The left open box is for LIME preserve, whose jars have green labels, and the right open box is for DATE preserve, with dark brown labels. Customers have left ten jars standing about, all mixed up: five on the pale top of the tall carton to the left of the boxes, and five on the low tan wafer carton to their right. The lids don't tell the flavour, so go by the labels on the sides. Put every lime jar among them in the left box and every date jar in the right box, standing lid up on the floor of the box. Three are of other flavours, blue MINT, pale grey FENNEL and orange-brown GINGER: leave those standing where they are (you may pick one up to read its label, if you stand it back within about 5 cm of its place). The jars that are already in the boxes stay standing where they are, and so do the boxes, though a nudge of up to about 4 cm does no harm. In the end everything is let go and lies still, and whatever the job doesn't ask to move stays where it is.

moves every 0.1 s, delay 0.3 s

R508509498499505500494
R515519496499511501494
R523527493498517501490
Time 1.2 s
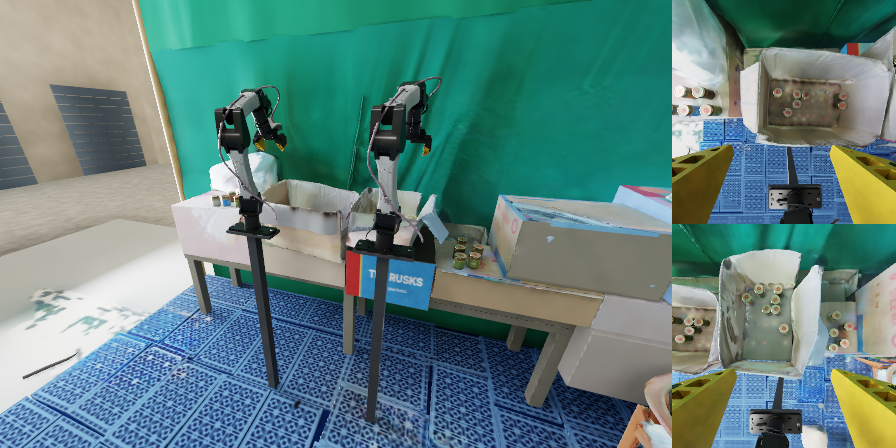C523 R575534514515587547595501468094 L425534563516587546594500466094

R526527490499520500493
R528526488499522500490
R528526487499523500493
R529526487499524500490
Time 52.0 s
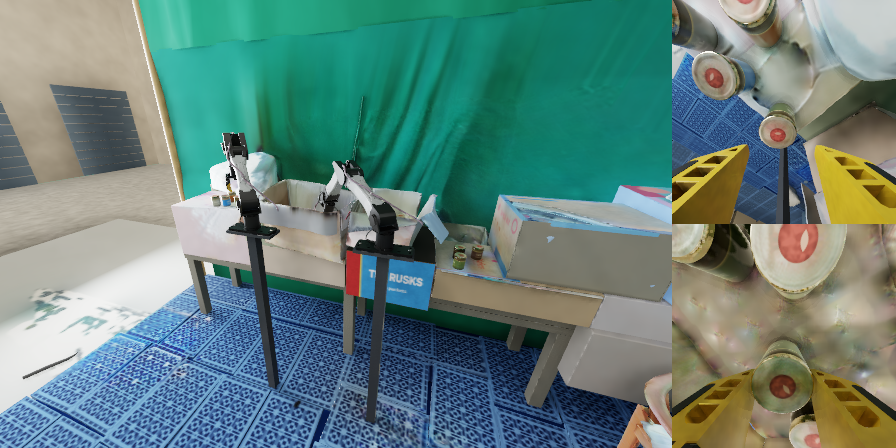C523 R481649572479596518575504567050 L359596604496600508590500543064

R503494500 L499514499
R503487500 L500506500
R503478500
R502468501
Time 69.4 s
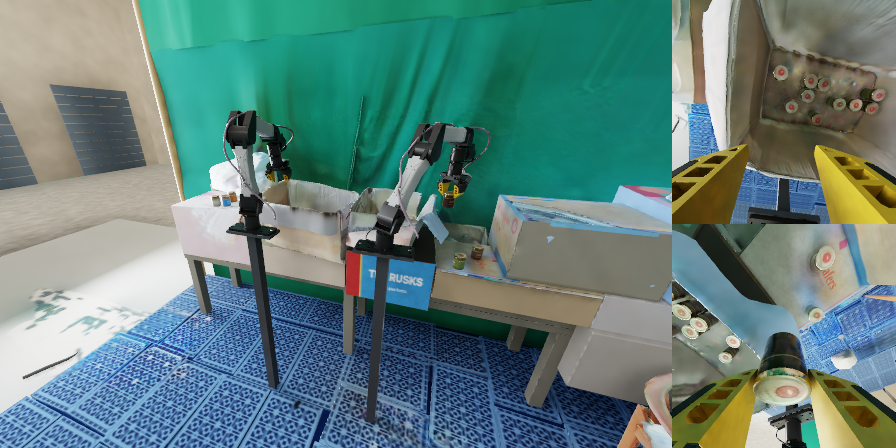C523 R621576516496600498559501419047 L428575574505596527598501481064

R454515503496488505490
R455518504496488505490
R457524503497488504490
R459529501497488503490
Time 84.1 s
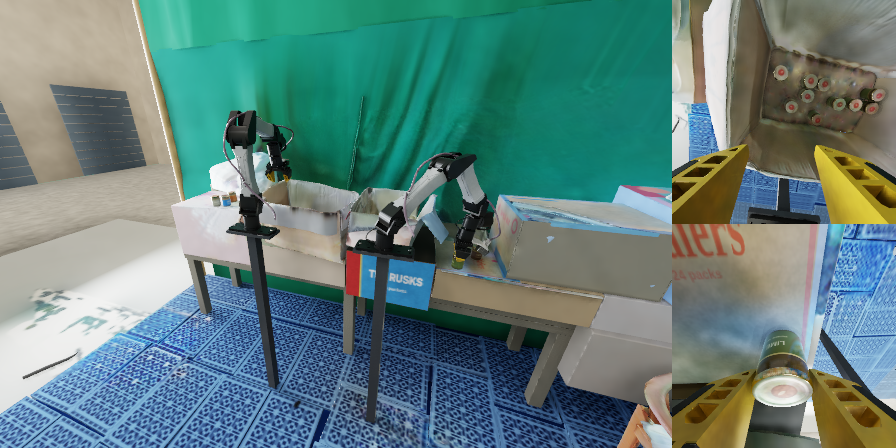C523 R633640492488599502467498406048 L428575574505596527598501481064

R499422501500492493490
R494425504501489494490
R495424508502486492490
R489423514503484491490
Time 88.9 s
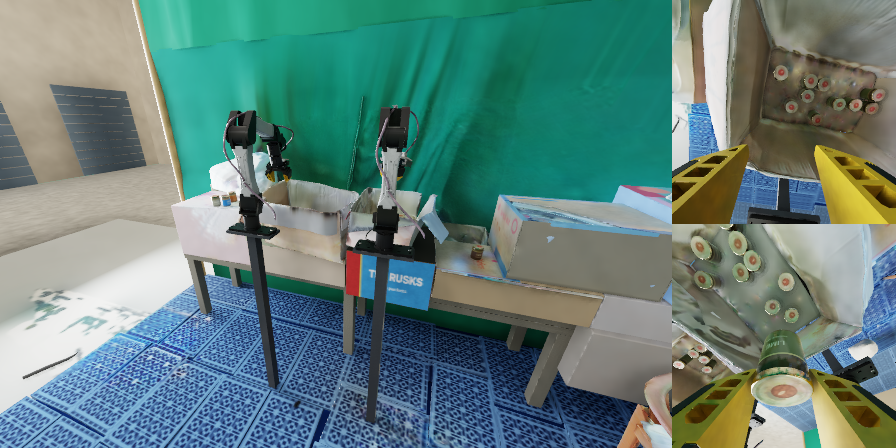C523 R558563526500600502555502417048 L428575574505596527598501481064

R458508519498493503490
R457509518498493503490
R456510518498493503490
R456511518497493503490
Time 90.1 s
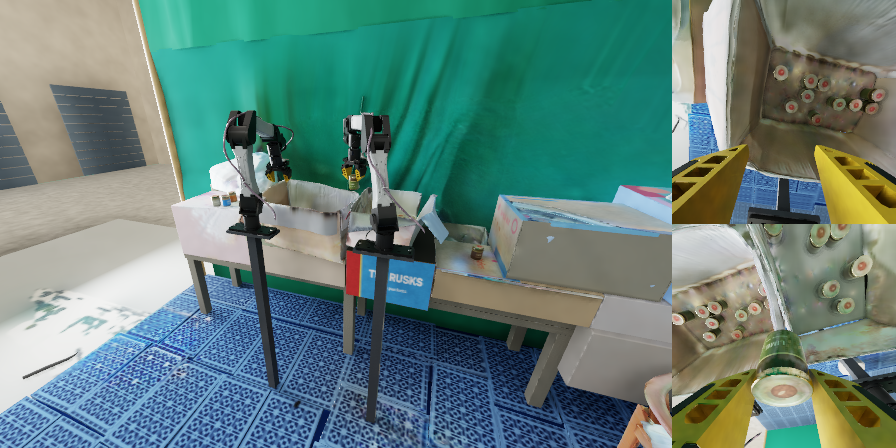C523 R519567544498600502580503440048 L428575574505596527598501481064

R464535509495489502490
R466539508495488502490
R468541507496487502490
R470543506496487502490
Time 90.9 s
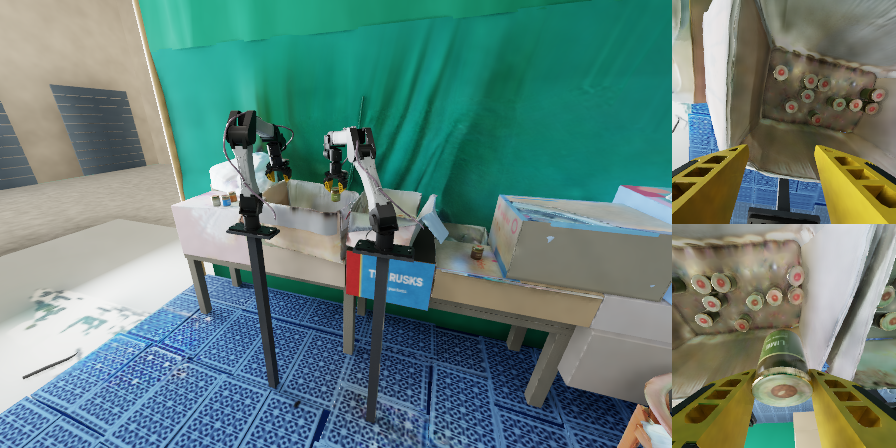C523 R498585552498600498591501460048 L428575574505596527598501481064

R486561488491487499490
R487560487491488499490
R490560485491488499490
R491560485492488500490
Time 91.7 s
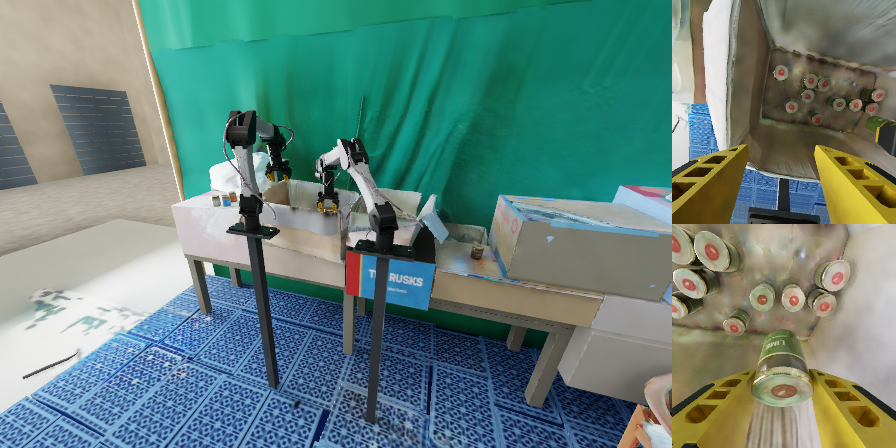C523 R490612554498600496598501482048 L428575574505596527598501481064

R498560482492493499490
R499558481492495499490
R500554481493496500490
R500546481493497500490
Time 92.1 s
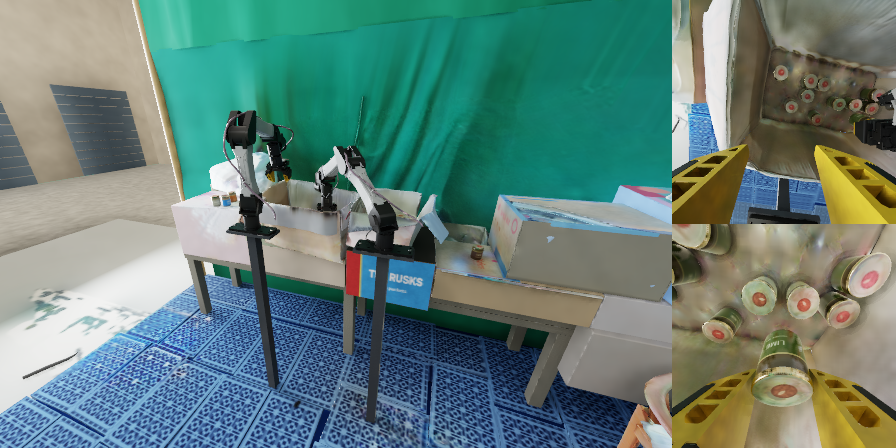C523 R489627554499600494600500490048 L428575574505596527598501481064

R500540481493497499490
R500536483494498500490
R499533484494498500490
R500530483494499500490
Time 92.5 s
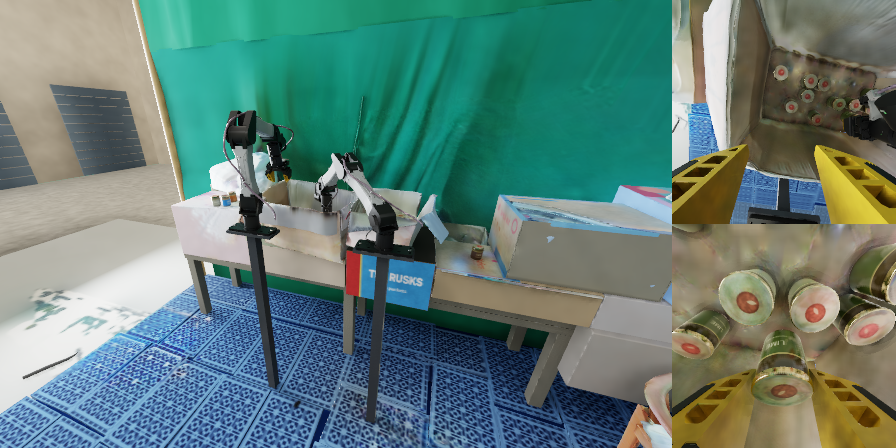C523 R489639553500600493600500493048 L428575574505596527598501481064

R500528483494499500490
R499526484494499500490
R500526483494499500490
R499526484495499500490
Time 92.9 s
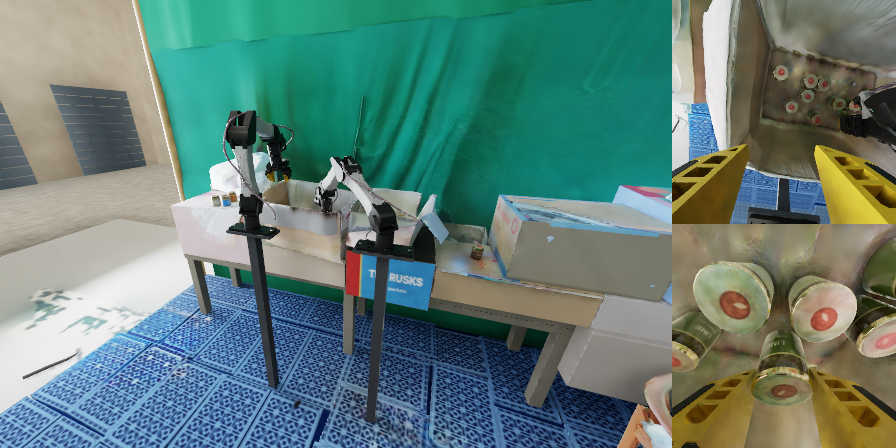C523 R489644553500600492600500494048 L428575574505596527598501481064

R498525486495499500490
R499522484495499500490
R499520485495499500490
R499516486495499500490
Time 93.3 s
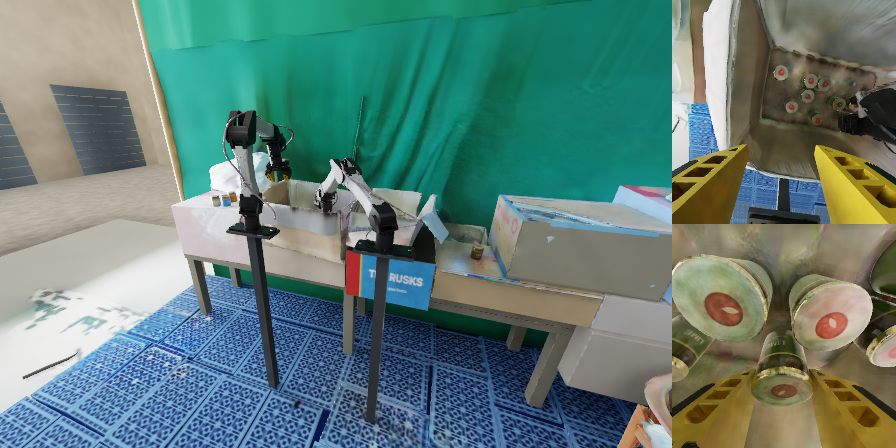C523 R489647552500600492600500494048 L428575574505596527598501481064

R499515485495499500490
R499515486495499500490
R499515486495499500490
R499514487495499500490
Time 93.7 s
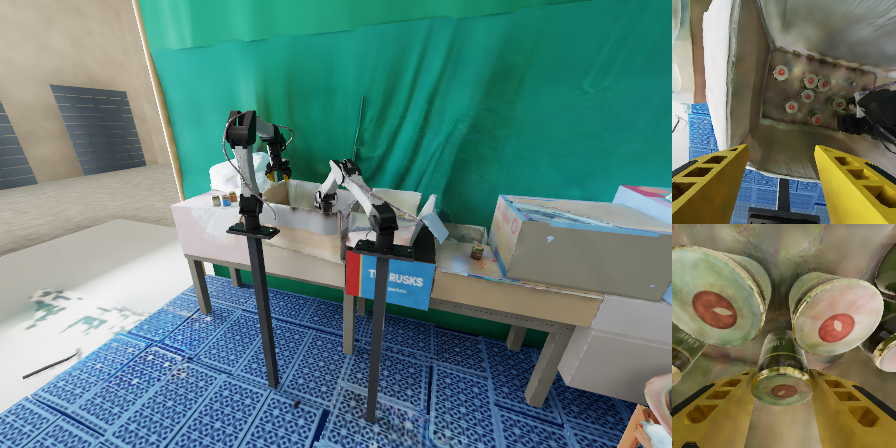C523 R489648552500600492600499494048 L428575574505596527598501481064

R499510490496499501490
R500504494
R500501497
R500501497
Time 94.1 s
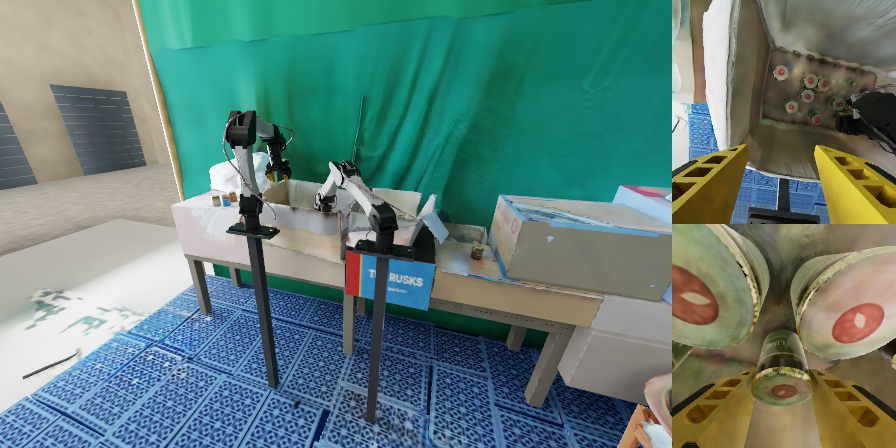C523 R488651550501599489600499495048 L428575574505596527598501481064

R500501497
R500501497
R500501497
R500501497
R500501497
R500501497
R500501497
R500501497
R500501497
R500501498
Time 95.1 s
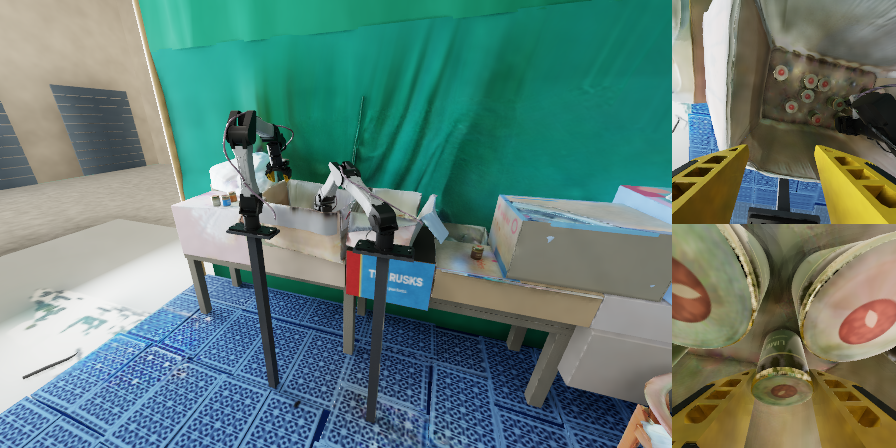C523 R488652549500599488600499495048 L428575574505596527598501481064

R499501498
hold
R499501499500501500517
R499501499500501500517
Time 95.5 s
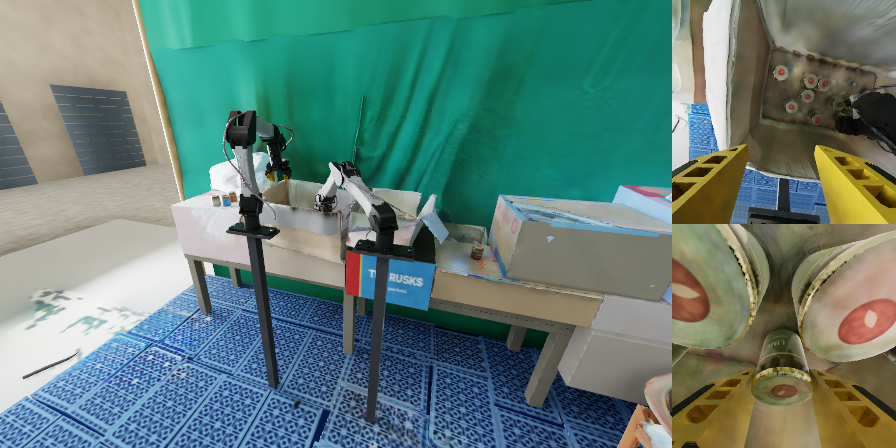C523 R488652549500599489600500495048 L428575574505596527598501481064

R500499502501501499512
R501497508504500497500
R502497509504500497500
R502498509504500497500
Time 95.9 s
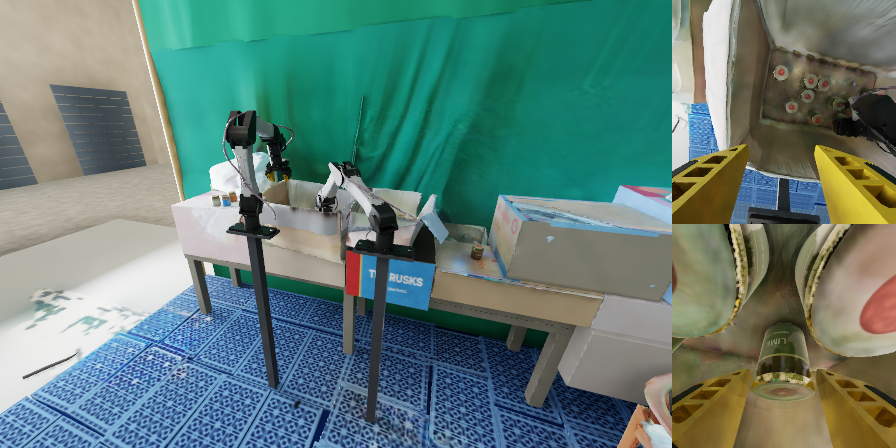C523 R488653547497599485600502495064 L428575574505596527598501481064

R502497508503500498500
R502496508503500498500
R501487507503501499500
R501479505
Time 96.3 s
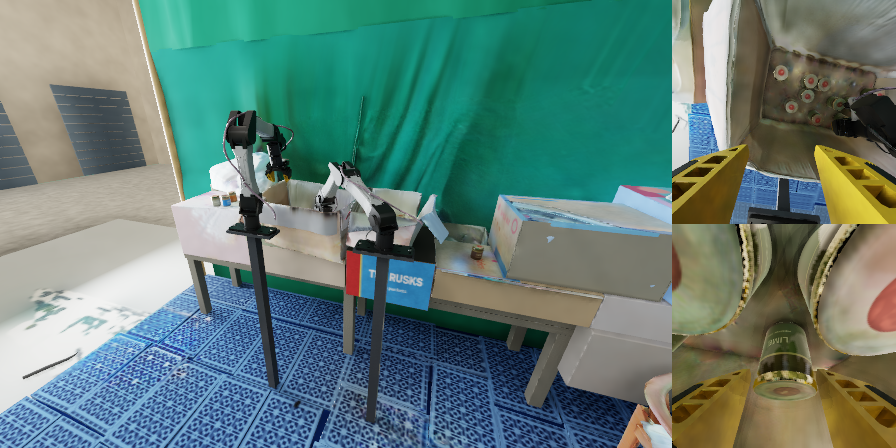C523 R488653547498599485600502495064 L428575574505596527598501481064

R500464505
R499448508
R498430517506502501500
R497418526508503501500
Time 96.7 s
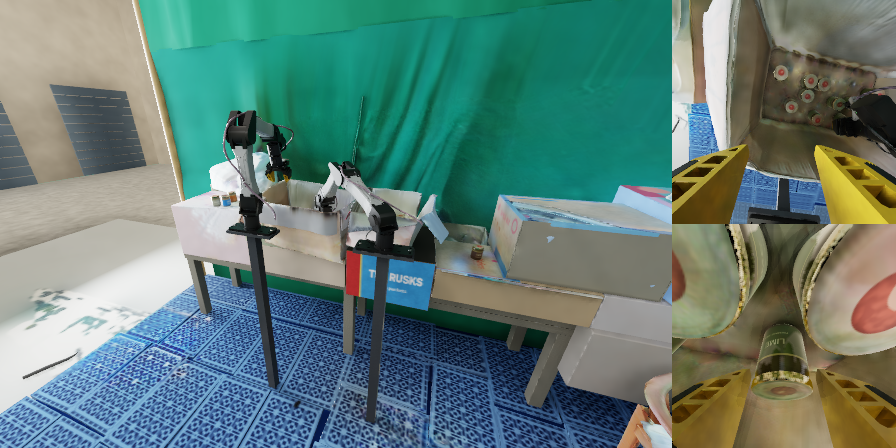C523 R489652547500599485600499495064 L428575574505596527598501481064

R498414532510505502500
R501415534511506502500
R507417530511507501500
R513419528511508500500
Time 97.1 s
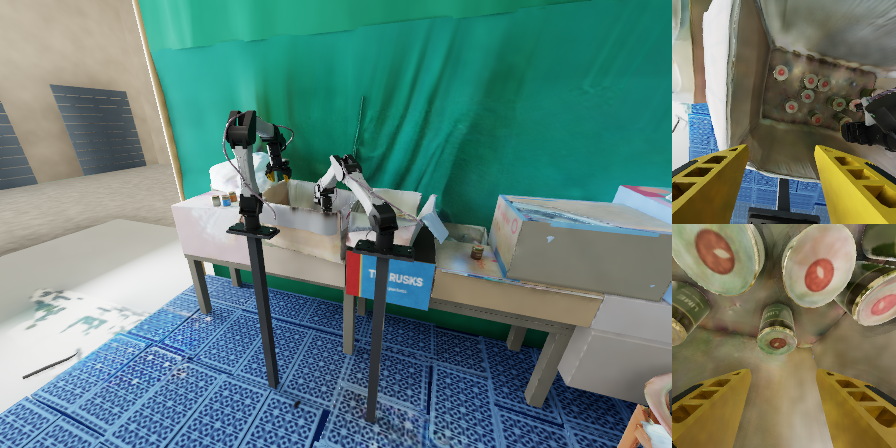C523 R489636547503598482600496494064 L428575574505596527598501481064

R521420525511509500500
R526420522512510500500
R534423516513511500500
R541425511513511500500
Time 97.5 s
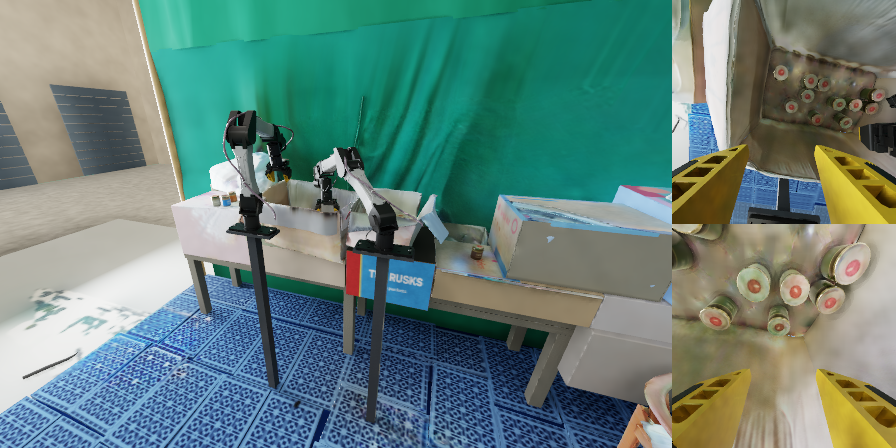C523 R490615552504599486599494489064 L428575574505596527598501481064

R532444506510508500500
R521466502506505500500
R511486498502503499500
R506494496
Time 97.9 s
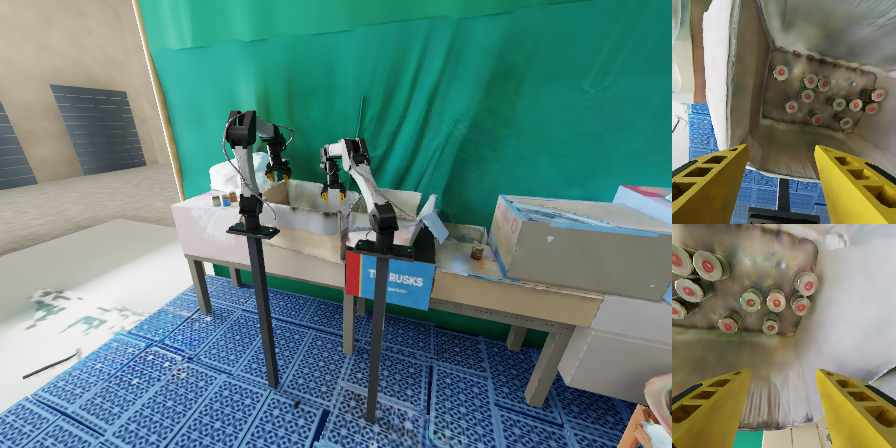C523 R499595557503600495598496479064 L428575574505596527598501481064

R506493496
R505493497
R505493498
R503491500
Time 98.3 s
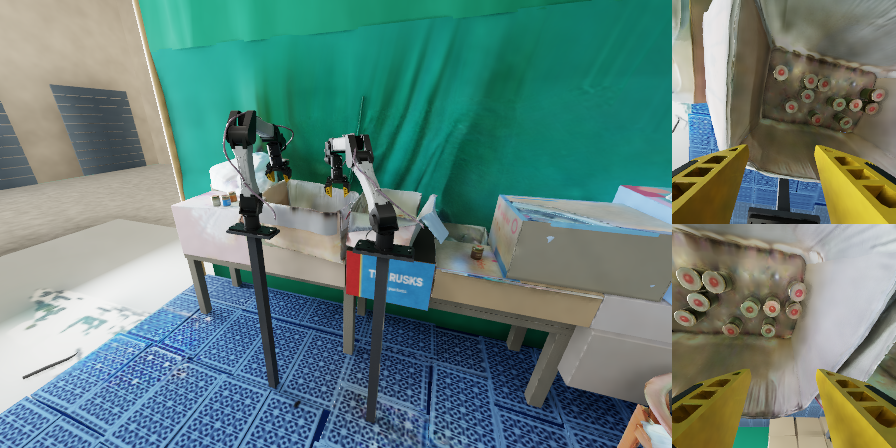C523 R503591558503600498597496476064 L428575574505596527598501481064

R502491500
R501493500
R500497500
hold
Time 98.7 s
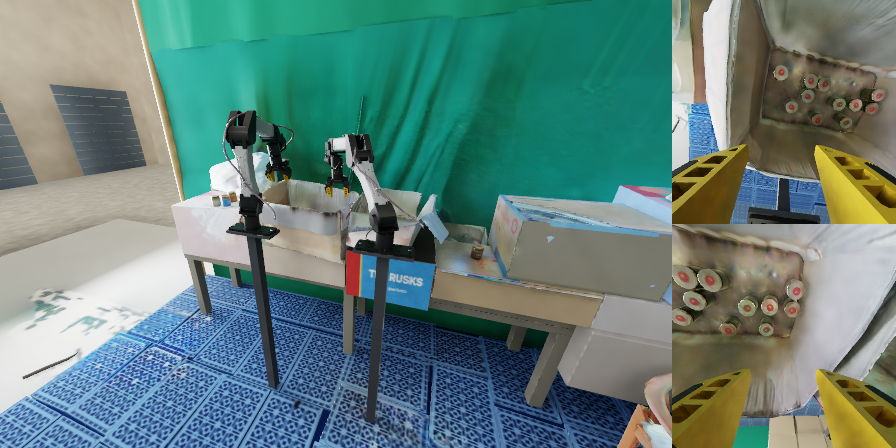C523 R503591557504600497597495476064 L428575574505596527598501481064

R500502500
hold
hold
hold
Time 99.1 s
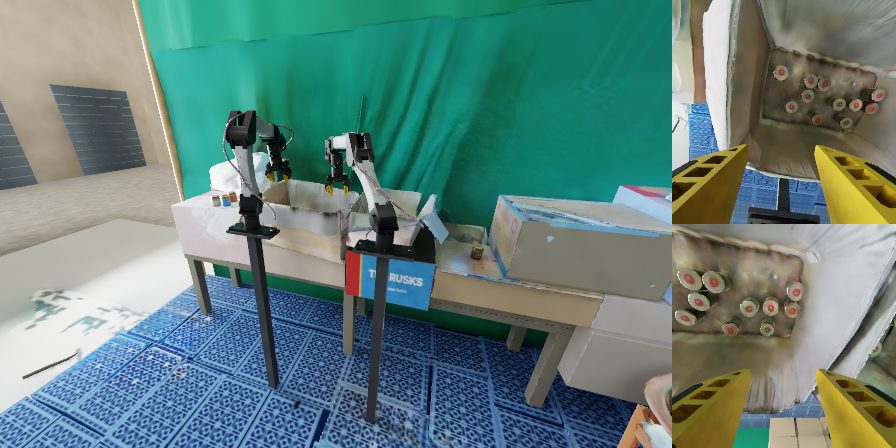C523 R503589557504600498597496475064 L428575574505596527598501481064

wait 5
R512495496501502500500
R525487492503504499500
R531481491504505499500
R536473494507505500500
R537474493507505500500
R538478490506505499500
R540483490506504499500
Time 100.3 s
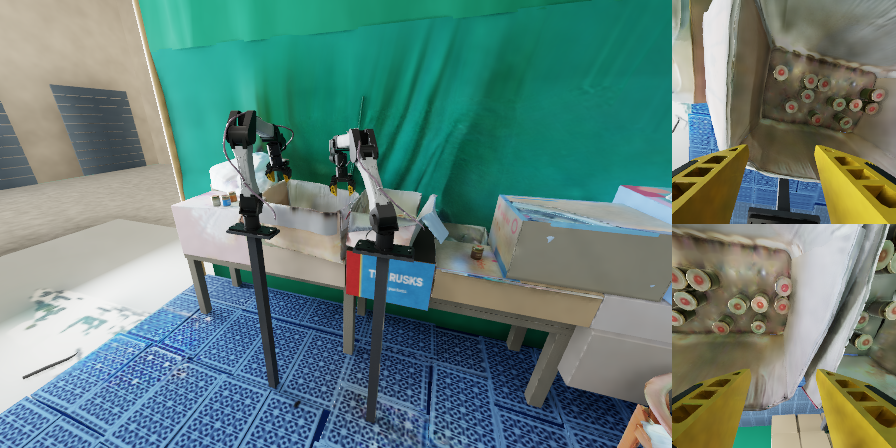C523 R510587553505600497596494471064 L428575574505596527598501481064

R540486489506504499500
R541486489505504498500
R541488489505503498500
R542492489505503498500
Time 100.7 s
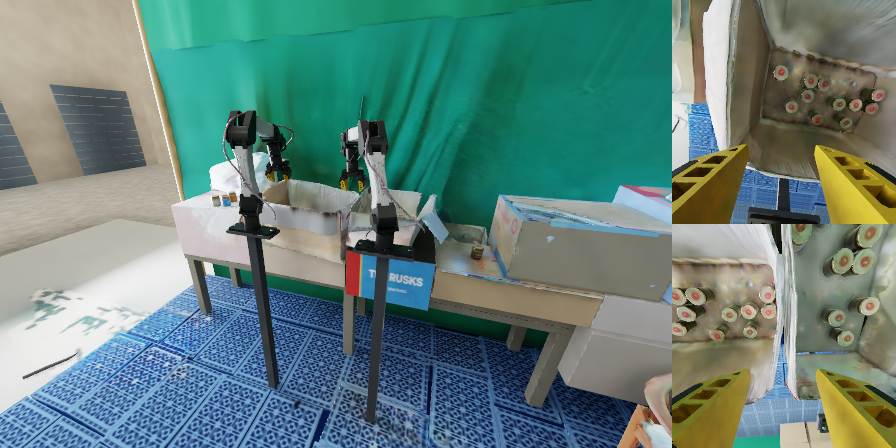C523 R523581550505600503593496463064 L428575574505596527598501481064

R542494488505503498500
R542495488505503498500
R542496488505502498500
R542497487504502498500
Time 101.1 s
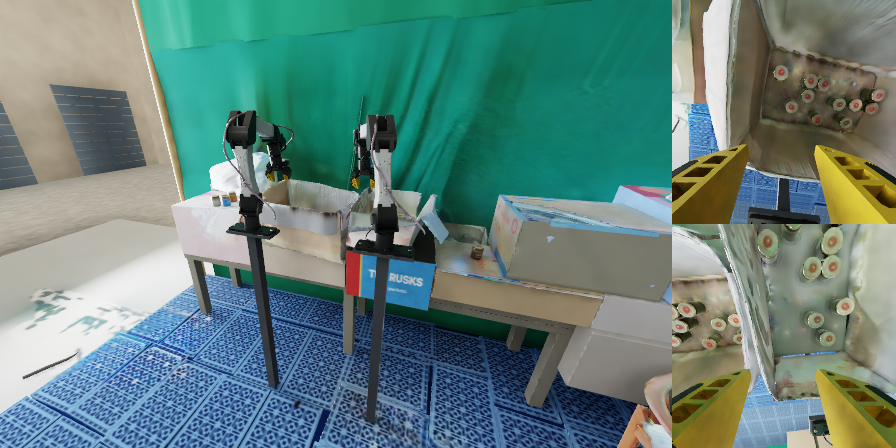C523 R537577546507599508590497456064 L428575574505596527598501481064

R542499487504502498500
R541500488504501498500
R541500487504501498500
R541501487504501498500
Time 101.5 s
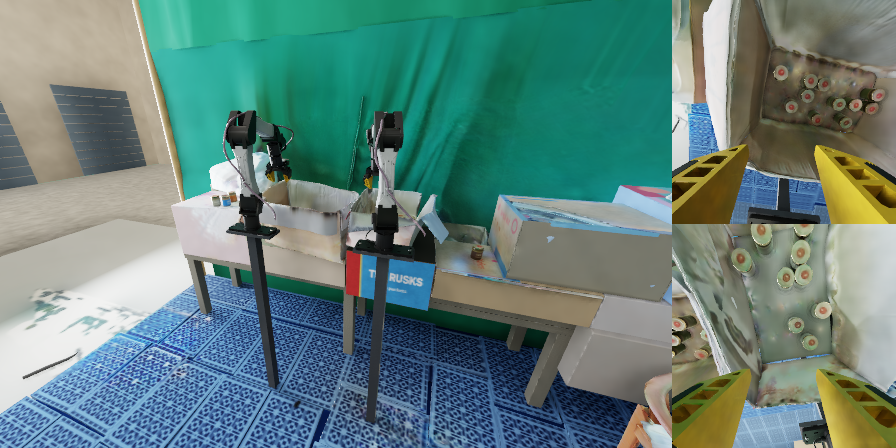C523 R551577541509599512586498450064 L428575574505596527598501481064

R540501487504501498500
R539501488504501498500
R538502488504501498500
R538502488504501499500
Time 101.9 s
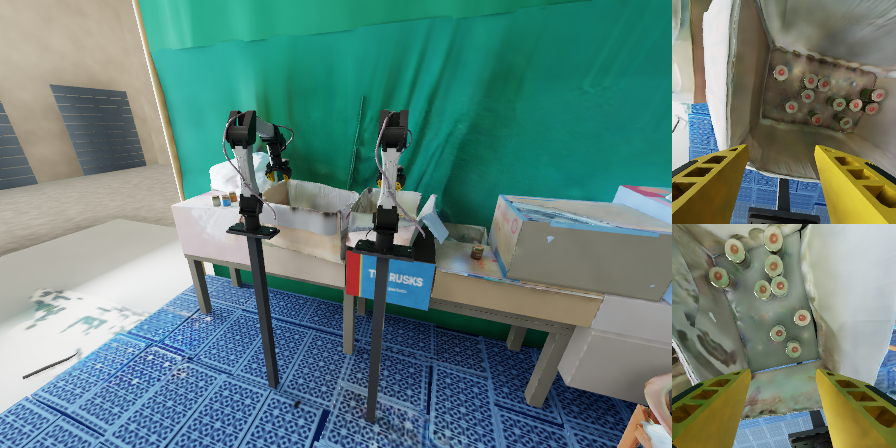C523 R566577537512598516583499444064 L428575574505596527598501481064

R538503487504500499500
R537503488504500499500
R536504489504500499500
R535504490505500500500
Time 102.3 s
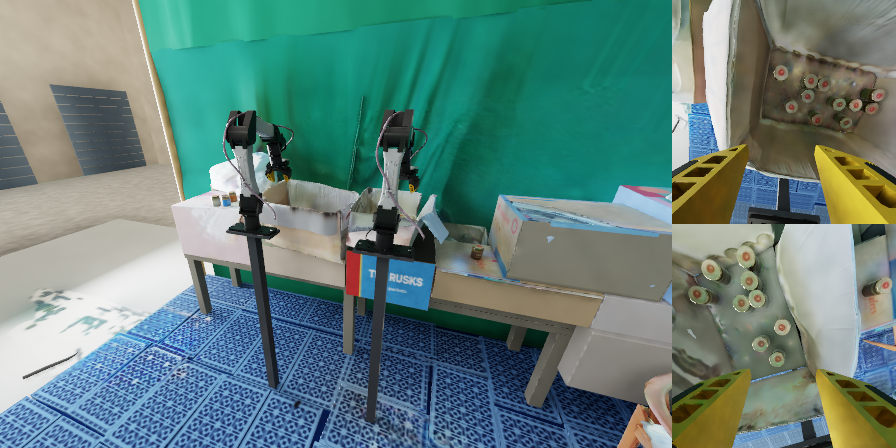C523 R581578532517597518579498438064 L428575574505596527598501481064

R535505490505500500500
R536506490504500500500
R535507490504500500500
R535512491504500500500
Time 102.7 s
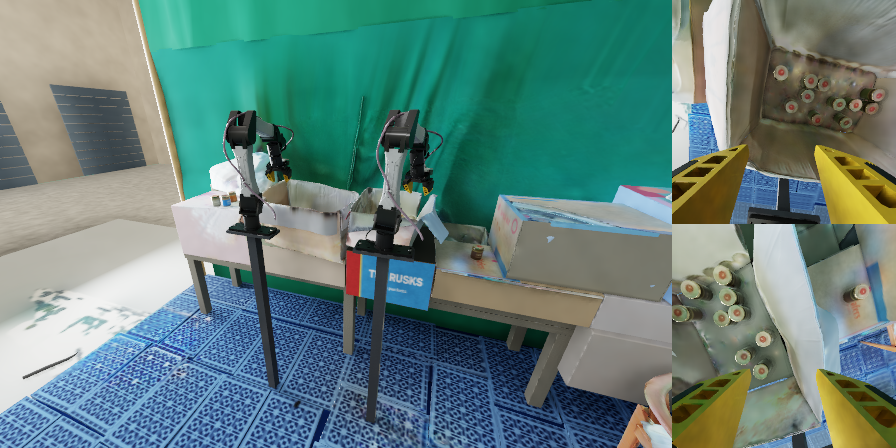C523 R595579528521596521575498434064 L428575574505596527598501481064

R536516492503500501500
R534522492502500502500
R534525493502500502500
R535524495503500501500
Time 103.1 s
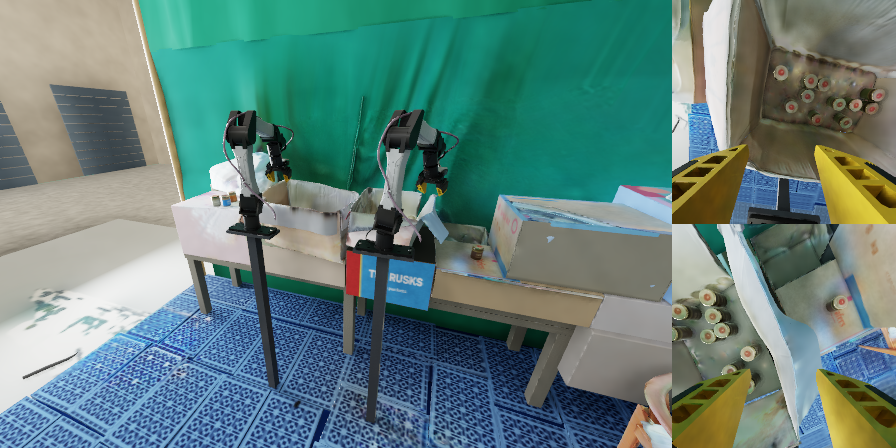C523 R609578523527593525570499429064 L428575574505596527598501481064

R535525495503501500500
R534528496503501500500
R533530496503501500500
R531532496503501501500
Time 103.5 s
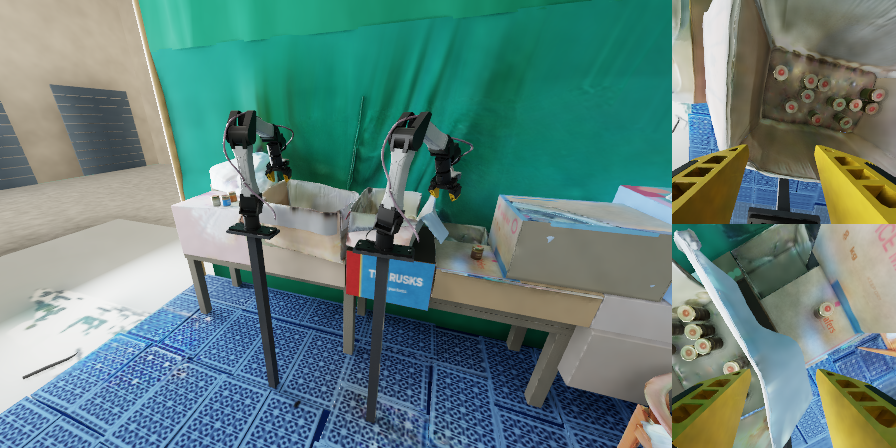C523 R622583520530592526566500425064 L428575574505596527598501481064

R530536496502502501500
R529538497502502501500
R529538498503502500500
R528539499503502500500
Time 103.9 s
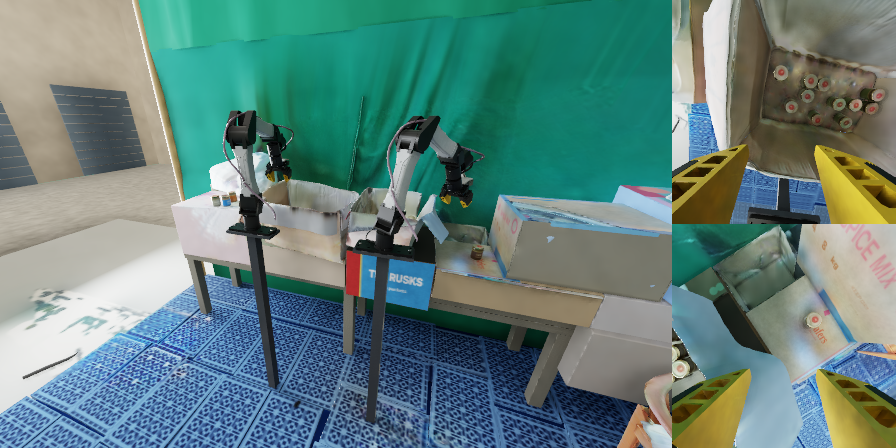C523 R635590517536589528562500421064 L428575574505596527598501481064

R527540499503502500500
R526542499502502500500
R526542500503503499500
R527541501503503499500
